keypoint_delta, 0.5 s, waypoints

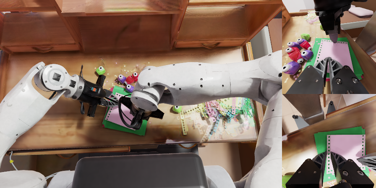R -4 808 118, -11 98 -16, -93 -4 37, 10. L -88 801 159, 73 66 -18, -25 0 -97, 0. Camera 832, 0 97 23, 100 0 0

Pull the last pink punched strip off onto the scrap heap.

R502501463477499504496500517 L506500493500500501500500501
